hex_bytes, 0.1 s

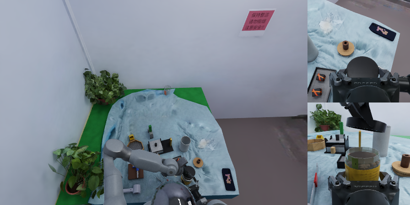R 229 1296 366, -33 26 91, 94 0 34, 84. L 237 1178 371, 55 81 17, 42 -10 -90, 82. Camera 1345, -2 75 67, 100 2 0

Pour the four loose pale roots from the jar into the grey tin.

7E58027F87FD7ED8019637E07EA84980C7E87F398B
